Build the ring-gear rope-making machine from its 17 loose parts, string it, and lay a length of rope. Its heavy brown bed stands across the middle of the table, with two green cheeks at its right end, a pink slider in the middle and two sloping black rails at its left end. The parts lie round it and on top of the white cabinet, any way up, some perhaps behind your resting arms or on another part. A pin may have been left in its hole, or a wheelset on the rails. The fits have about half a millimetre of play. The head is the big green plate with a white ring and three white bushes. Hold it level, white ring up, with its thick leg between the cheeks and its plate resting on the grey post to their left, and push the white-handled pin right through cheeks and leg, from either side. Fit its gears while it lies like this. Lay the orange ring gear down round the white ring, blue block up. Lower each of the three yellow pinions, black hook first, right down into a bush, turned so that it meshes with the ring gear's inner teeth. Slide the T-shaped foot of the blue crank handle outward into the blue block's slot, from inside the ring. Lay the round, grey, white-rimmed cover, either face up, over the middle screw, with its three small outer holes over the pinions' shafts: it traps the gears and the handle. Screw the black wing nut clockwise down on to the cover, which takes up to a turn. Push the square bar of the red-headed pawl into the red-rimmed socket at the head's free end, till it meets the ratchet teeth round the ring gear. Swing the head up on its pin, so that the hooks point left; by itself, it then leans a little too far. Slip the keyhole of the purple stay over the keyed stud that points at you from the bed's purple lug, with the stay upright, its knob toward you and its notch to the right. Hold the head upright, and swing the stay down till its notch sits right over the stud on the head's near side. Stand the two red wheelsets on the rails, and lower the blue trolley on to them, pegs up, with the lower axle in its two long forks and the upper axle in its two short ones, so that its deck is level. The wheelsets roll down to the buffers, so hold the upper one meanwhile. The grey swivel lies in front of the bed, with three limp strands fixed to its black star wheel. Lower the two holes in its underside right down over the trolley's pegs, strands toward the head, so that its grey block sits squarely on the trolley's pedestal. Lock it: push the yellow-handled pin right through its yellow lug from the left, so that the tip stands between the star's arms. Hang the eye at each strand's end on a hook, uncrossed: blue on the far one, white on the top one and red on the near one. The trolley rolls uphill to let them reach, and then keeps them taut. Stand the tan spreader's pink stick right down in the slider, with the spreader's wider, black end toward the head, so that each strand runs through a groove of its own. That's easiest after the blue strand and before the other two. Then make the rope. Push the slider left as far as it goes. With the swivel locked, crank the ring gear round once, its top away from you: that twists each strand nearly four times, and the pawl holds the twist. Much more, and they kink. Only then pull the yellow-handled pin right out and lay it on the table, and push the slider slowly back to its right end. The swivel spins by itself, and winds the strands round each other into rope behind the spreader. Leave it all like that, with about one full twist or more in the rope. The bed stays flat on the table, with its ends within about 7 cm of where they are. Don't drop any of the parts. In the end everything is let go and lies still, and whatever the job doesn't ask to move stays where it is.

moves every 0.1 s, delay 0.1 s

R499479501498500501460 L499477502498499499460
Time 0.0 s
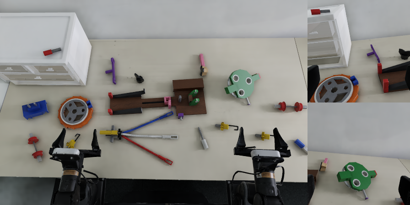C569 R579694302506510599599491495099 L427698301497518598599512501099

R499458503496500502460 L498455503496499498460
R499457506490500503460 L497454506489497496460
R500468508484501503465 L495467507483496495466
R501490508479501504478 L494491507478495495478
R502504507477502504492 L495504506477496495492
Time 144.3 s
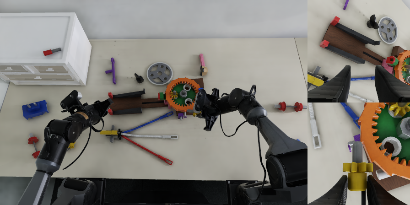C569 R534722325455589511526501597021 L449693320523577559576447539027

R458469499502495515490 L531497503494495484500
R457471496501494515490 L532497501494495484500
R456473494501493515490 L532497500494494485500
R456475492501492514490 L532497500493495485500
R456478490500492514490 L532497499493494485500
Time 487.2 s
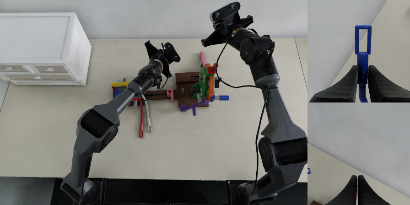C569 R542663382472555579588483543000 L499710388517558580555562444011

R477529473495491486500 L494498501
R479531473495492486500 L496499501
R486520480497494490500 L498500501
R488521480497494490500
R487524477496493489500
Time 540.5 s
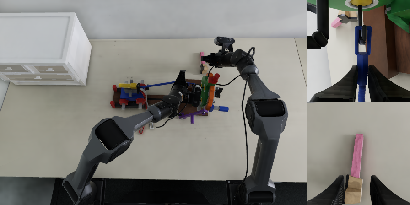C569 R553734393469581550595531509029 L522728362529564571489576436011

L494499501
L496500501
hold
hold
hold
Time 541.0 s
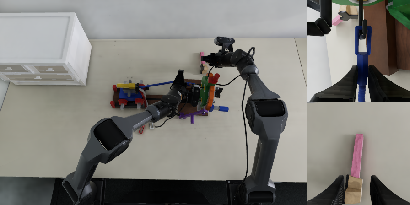C569 R553734393469581550595531509029 L521728362528564571489576436011

hold
hold
L500500500500500500515
L500500500500500500515
L500500500500500500511
hold
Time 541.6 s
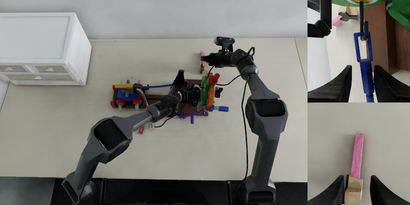C569 R553734393469581550595531509029 L521728362529564571489576436025

hold
hold
hold
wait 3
R496506510498500500500 L495493491
R492511520496500500500 L492486482
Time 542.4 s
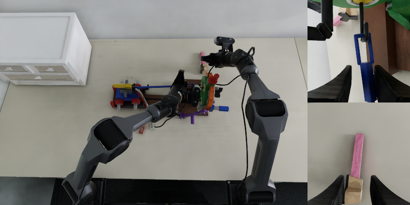C569 R553734394469581550595531509029 L521728362529564571489576436025

R491518519495500500500 L486479474499498500500
R491526511495499500500 L483475471498497499500
R493525504496499500500 L483480477498496499500
R496517501497499500500 L477488487494490496500
R498509500 L471495496491486494500
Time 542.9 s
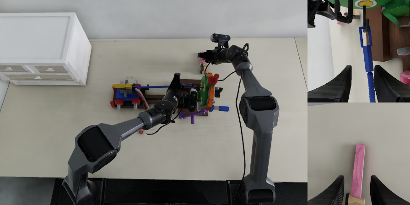C569 R551739400468582548594532508029 L517718352530564571493575435025

R499505500 L466499499489482492500
R499504500 L463500501488481490500
R499505499 L463501501488480490500
R499505499 L465501500488481490500
R499504499 L468501497488481489500
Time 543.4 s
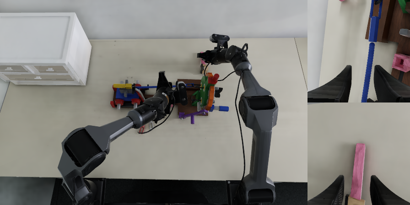C569 R550740400468582547594532508029 L505715352522570568518565426025

R499502499 L470501495488482489500
L471501494488482488500
L472501493487482488500
L474500492487482488500
L476500491487483488500
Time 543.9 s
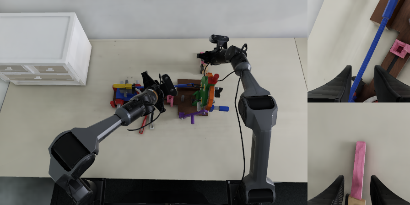C569 R550741400468582547594532508029 L494714350519576562547548426025

L478500490488483487500
L479500489488484486500
L482499488488484486500
L483499488488484486500
L485498487488485485500
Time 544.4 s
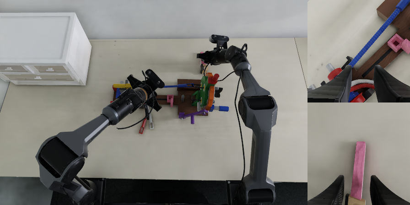C569 R550741400468582547594532508029 L486712346521581555570526434025

L487497487488485485500
L489496487488485484500
L490495487489486484500
L492494487489486483500
L493492487489487483500
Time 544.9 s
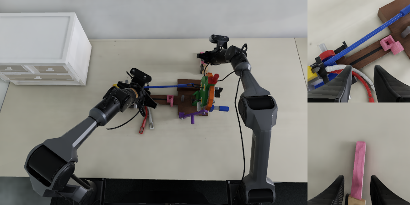C569 R550741400468582547594532508029 L482709342528583548586500450025

L495491488490487482500
L496490488490487482500
L497489490491488483500
L498490491492490484500
L499492492493492487500
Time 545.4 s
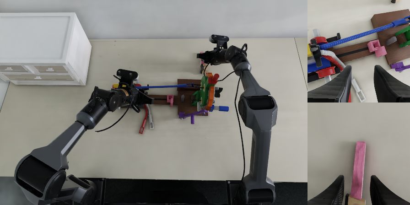C569 R550741400468582547594532508029 L480703338540580545591473468025

L500493493494494489500
L500494494495495491500
L499494495496495491500
L499494496496495491500
L500495496496496492500
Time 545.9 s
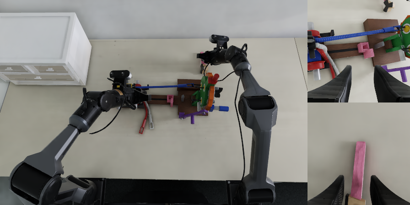C569 R550741400468582547594532508029 L480699336547576545588458479025

L500498497497498495500
L500501497498500498500
L500503498
L500503498
L500503498
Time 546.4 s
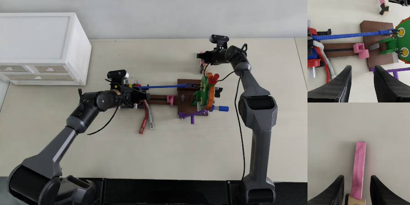C569 R550741400468582547594532508029 L480698336549574545587453482025

L500503498
L500502499
hold
hold
hold
